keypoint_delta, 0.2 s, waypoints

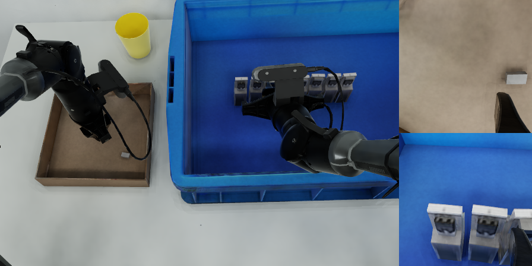R 107 631 409, -6 54 84, 100 0 7, 15. L -248 670 351, -1 100 -3, 60 -2 -80, 27. Camera 715, -6 89 45, 100 6 0

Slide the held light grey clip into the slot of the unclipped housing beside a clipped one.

R500500500487501499513501501 L504506503498499503503499496
